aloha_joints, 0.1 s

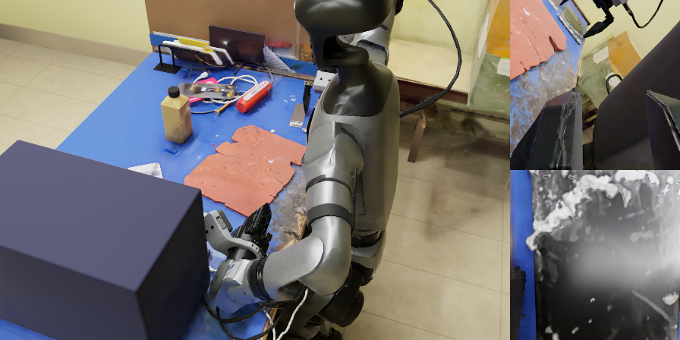R joints -26 -112 79 -3 23 -39 33, 101 -282 12, -2 39 -92, 100 5 0, 79. L joints 34 82 1 -11 -81 14 -82, 107 150 91, 6 -100 2, -57 -2 82, 28. Camera -111 747 783, 26 -68 -68, -93 -36 0
[0.586, 1.425, 0.019, -0.192, -1.415, 0.249, -1.433, 0.35, -0.460, -1.951, 1.375, -0.053, 0.407, -0.678, 0.583, 0.99]

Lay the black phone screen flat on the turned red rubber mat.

[0.586, 1.425, 0.019, -0.192, -1.415, 0.249, -1.433, 0.35, -0.456, -1.932, 1.377, -0.064, 0.395, -0.638, 0.573, 0.99]
